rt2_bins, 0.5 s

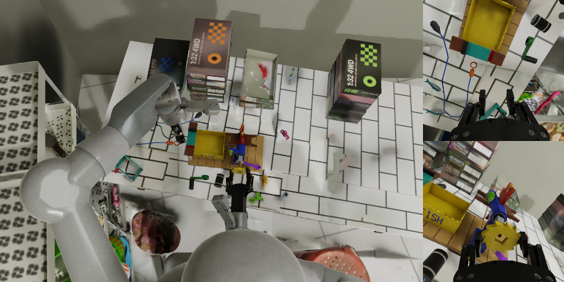R 411 -53 111, 100 -5 -3, -3 -85 53, 54. L 509 142 210, 3 -13 -99, -96 -27 1, 30. Camera 68 54 1236, 38 -1 -93, 2 -100 2

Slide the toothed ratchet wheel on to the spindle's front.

0 130 128 127 128 129 128 103 128 128 128 128 128 128 144
